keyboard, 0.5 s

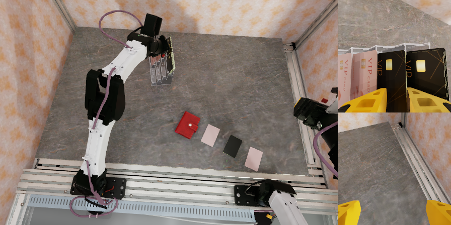R 436 499 219, 31 58 75, 93 0 -38, 66. L -19 688 594, 31 76 57, 89 -45 11, 19. Camera 780, 1 93 37, 100 -1 0

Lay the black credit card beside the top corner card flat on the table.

L> d2 r6 w1 i1 x16
